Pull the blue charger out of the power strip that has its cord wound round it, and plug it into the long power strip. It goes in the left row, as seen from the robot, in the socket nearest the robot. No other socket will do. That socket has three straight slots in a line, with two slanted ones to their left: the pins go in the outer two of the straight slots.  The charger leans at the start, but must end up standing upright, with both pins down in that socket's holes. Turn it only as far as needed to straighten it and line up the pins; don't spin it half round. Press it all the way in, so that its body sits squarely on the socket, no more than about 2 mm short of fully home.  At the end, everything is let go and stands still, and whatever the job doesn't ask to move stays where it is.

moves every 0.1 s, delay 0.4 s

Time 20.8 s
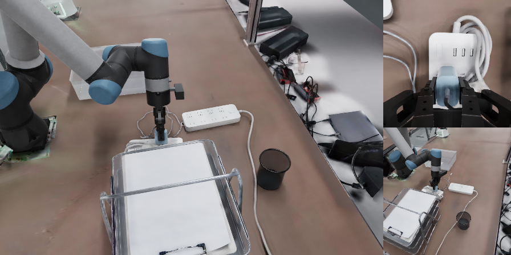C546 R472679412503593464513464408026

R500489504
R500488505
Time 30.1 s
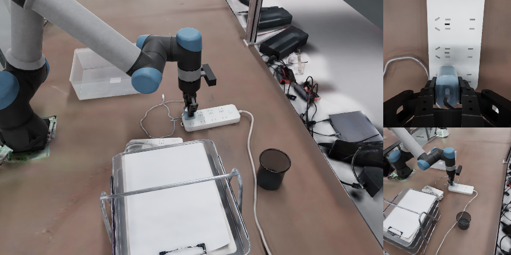C546 R495681444500600500529500404026

hold
hold
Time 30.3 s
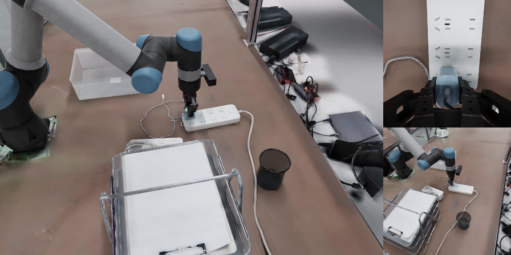C546 R495681444500600500529500404026

hold
hold
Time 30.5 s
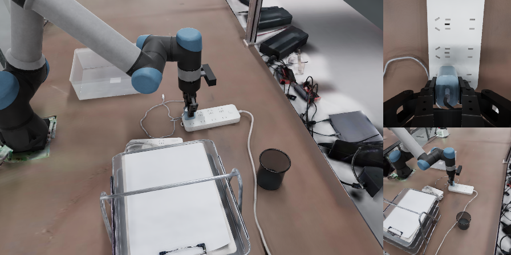C546 R495681444500600500529500404026

hold
hold
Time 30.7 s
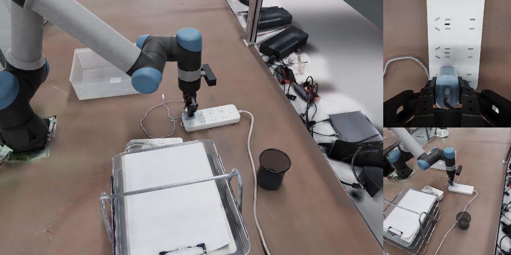C546 R495681444500600500529500404026

hold
hold
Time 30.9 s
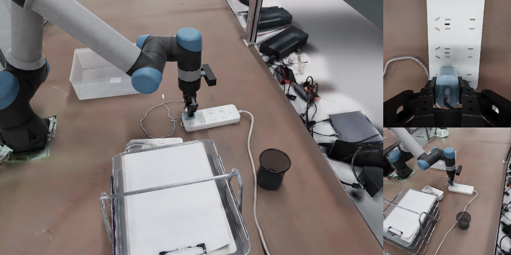C546 R495681444500600500529500404026

hold
hold
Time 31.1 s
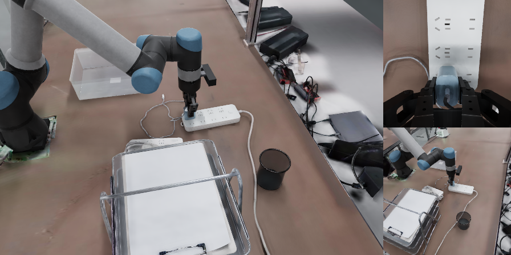C546 R495681444500600500529500404026

hold
hold
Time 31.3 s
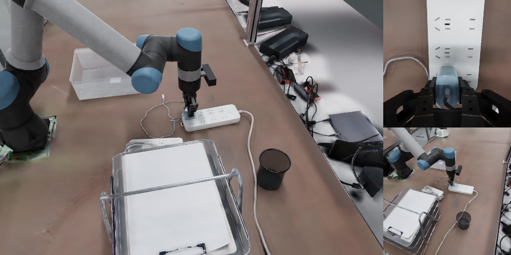C546 R495681444500600500529500404026

hold
hold
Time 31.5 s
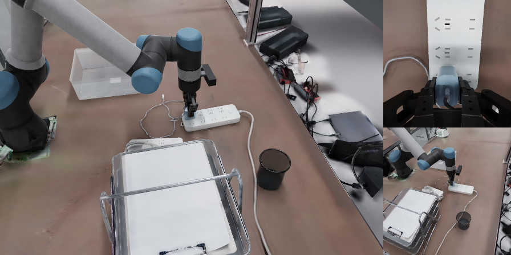C546 R495681444500600500529500404026

hold
hold
